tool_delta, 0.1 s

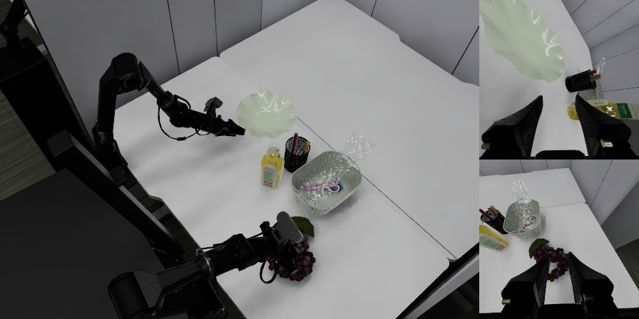R 143 1040 441, 66 65 38, 48 2 -87, 31. L -11 1164 910, 87 49 5, 45 -75 -49, 57. Camera 1259, 0 83 56, 100 0 0

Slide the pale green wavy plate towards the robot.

R500500500500500500501 L520480498508500476491
